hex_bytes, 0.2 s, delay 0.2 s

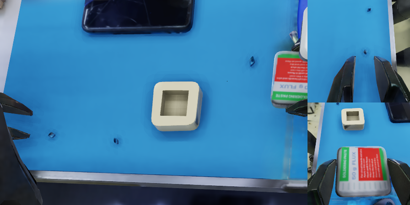R -25 629 267, -80 58 14, 17 0 98, 60. L -354 669 263, 71 70 -8, -10 -1 -99, 23. Camera 708, -25 90 37, 96 27 0

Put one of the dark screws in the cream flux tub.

800800800800800800C177CC8318BB803807803BC2
